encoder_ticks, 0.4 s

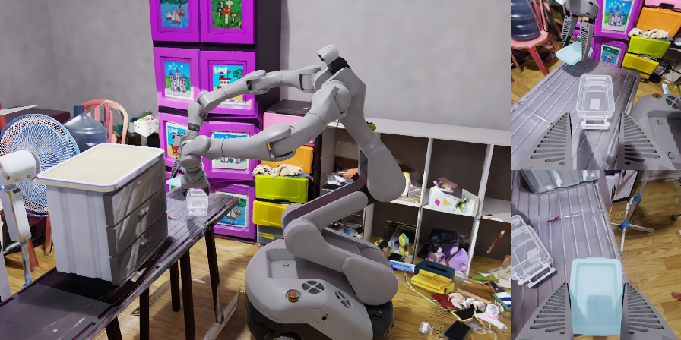R joints 33 -47 -100 -76 56 -42 36, 641 -190 79, 24 34 -91, 82 -57 0, 95. L joints -13 55 76 -88 -36 20 -58, 542 70 122, 4 -67 -74, -100 -7 1, 86. Base. Camera 335 1825 862, -2 -94 -34, -100 2 0
2428,1509,913,1186,2682,1566,2453,95,1901,2678,2908,1043,1636,2271,1388,86,0,0,2048

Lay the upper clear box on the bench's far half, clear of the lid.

2380,1539,913,1249,2681,1609,2443,91,1891,2647,2909,1028,1636,2313,1411,87,0,0,2048
